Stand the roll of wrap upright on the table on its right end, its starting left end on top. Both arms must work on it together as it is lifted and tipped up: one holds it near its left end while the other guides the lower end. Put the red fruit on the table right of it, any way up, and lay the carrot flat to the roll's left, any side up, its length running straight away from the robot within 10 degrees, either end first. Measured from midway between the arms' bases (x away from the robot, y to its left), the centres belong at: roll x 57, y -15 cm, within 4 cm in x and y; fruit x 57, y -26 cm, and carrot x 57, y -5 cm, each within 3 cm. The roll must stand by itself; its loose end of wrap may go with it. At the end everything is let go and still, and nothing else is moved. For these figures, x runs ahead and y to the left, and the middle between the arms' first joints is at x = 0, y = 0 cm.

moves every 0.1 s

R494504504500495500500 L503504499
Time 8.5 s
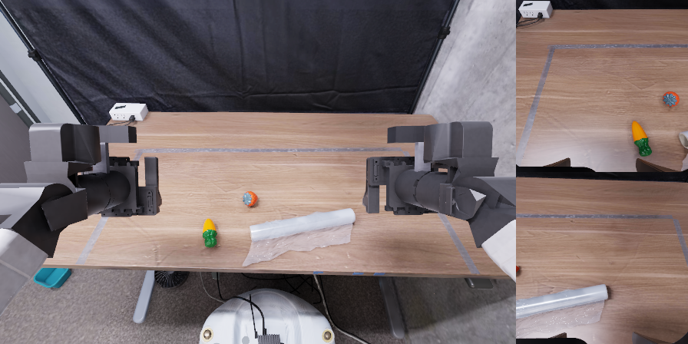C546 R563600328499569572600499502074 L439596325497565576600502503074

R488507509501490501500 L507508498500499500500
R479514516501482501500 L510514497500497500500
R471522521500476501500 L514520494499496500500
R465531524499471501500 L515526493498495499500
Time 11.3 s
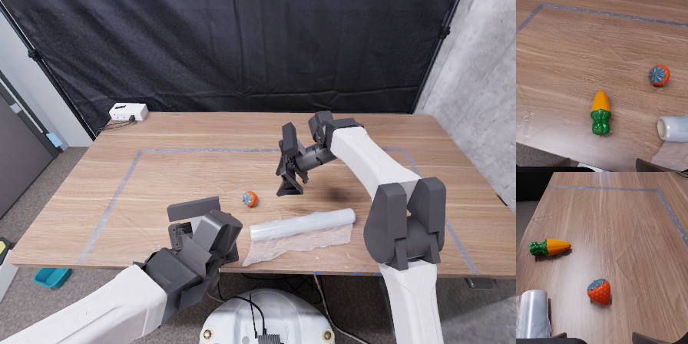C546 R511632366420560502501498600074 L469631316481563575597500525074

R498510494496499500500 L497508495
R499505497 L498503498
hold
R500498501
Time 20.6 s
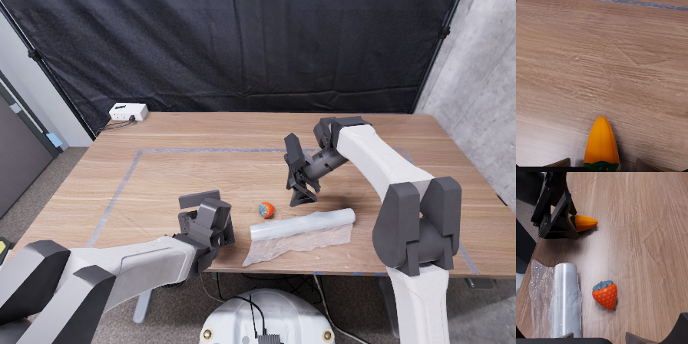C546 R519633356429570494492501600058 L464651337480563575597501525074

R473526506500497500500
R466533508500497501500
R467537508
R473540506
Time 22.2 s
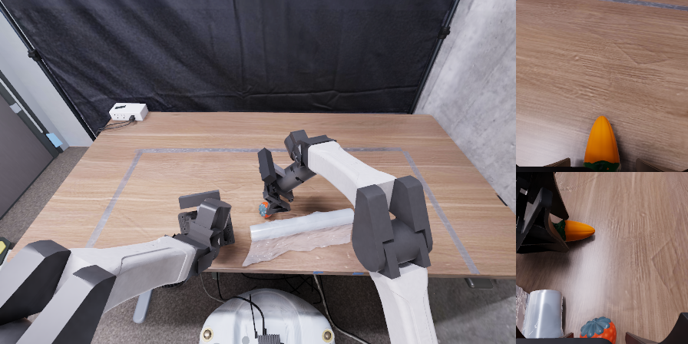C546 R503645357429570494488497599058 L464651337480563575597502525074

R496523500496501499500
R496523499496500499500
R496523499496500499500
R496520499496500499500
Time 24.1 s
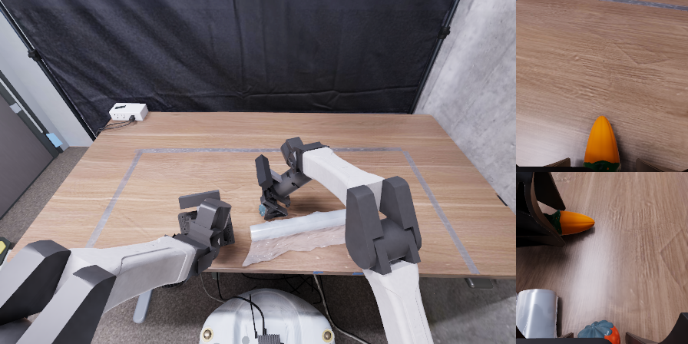C546 R502651357430571491488501599058 L464651337480563575597502525074

R500497499
hold
hold
R501502499
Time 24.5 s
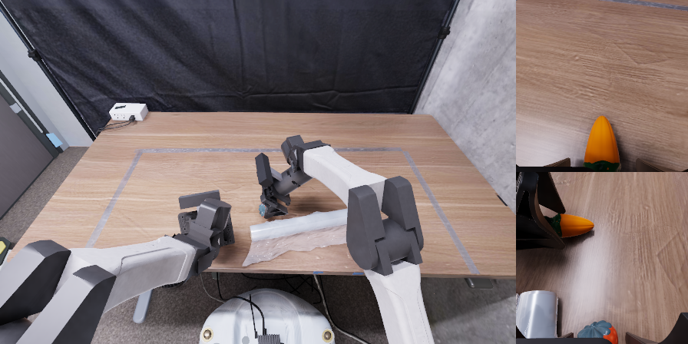C546 R502650357429570492488499599058 L464651337480563575597502525074

R501504498
R500504498
R500504498499500500460 L500500500500500500460
R500503499499500500460 L500500500500500500460
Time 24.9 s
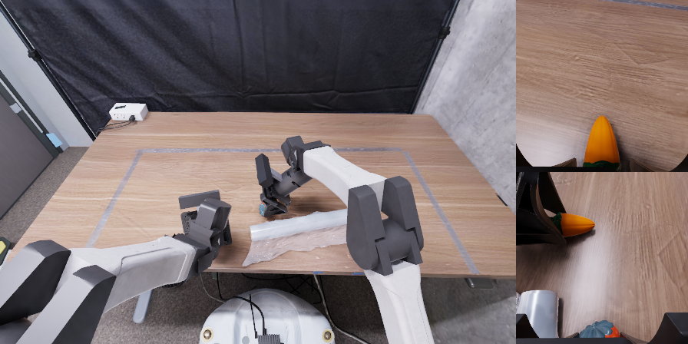C546 R502650356429570492488500599043 L464651337480563575597502525050

R500502500499500500460 L500500500500500500460
R500502500499500500461 L500500500500500500462
R500502500499500500462 L500500500500500500466
R500502500499500500462 L500500500500500500466
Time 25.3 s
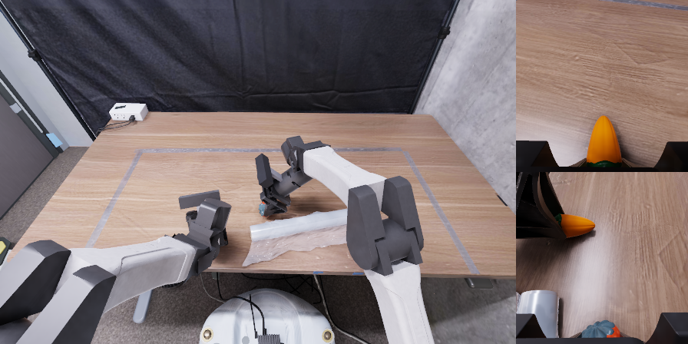C546 R502650356429570492488500599039 L464651337480563575597502525035

L500500500500500500467
R499485499 L500483500
R500469499 L500467500
R500452499 L500448500
R501444498 L502432504
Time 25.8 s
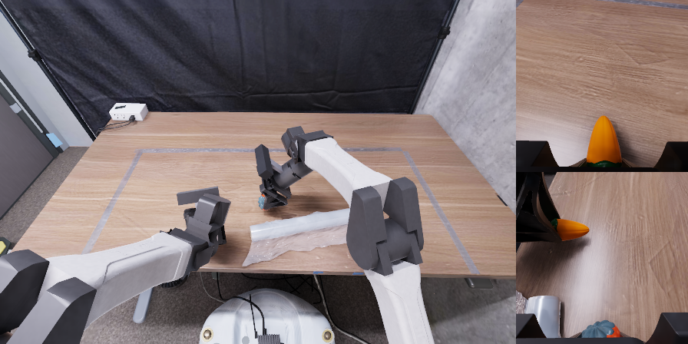C546 R501640358429570493488498599039 L464644335479565573597503525035

R502460494 L502445506503500498490
R503481491496500499490 L501468502
R503502487494500498490 L498491496
R503507488494500499490 L498500494497500501490
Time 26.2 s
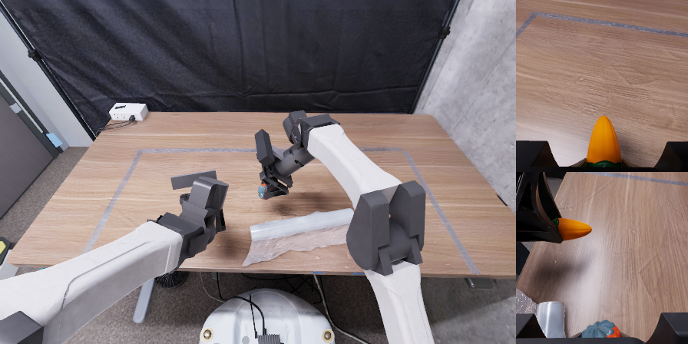C546 R501632358429570494488497599039 L464634337480563575597502525035

R502507492496500499490 L499497498
R502504494497500499490 L500495501
R500501497 L501494502
L501494503
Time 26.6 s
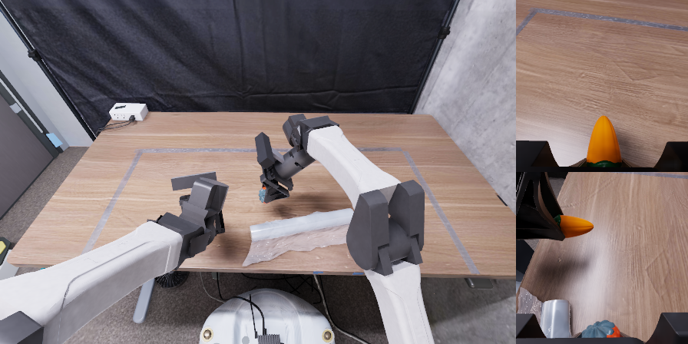C546 R502633356430570491488500599039 L464635336479565573597503525035

L501494503
L501494503
L501494503
L501494503
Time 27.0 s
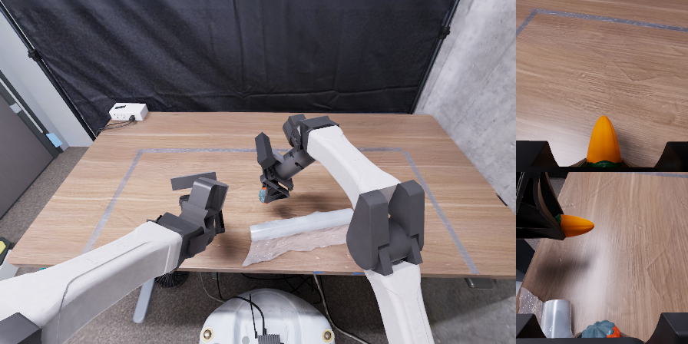C546 R502633356430570491488501599039 L464634336479564574597502525035

L501495503
L501497503
L501499502
hold
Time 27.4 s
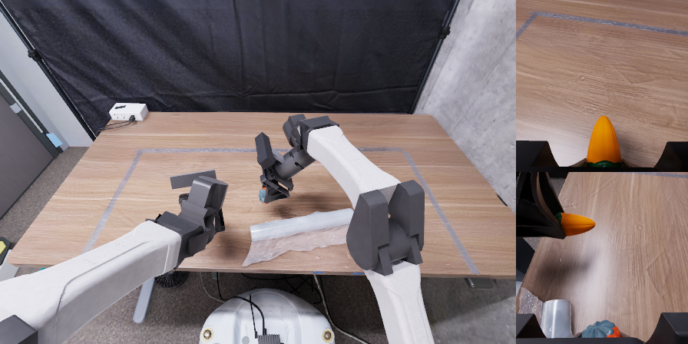C546 R502633356430570491488501599039 L464633336480564574597502525035

hold
R513500508500505501490 L511500511501502500490
R527501514500511501490 L521501522501504500490
R527501514500511501490 L522502522501504500490
R535499518501514501490 L526509524500505501490
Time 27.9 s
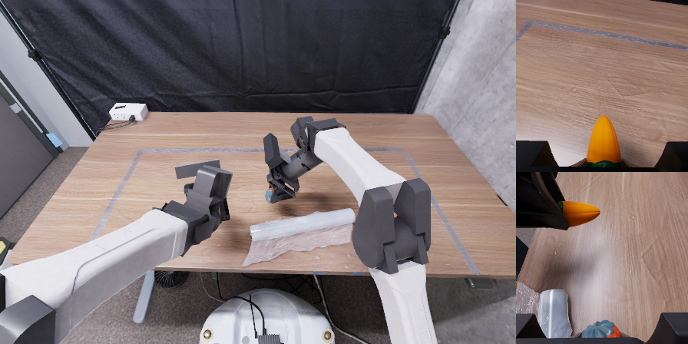C546 R508636359429571494496503600039 L467630343481561577597499525035

R536492522503515501490 L530513521498507502490
R537490523504516501490 L536514526498508502490
R540489525504517500490 L538512529499509502490
R542491525504517500490 L537512528500509502490
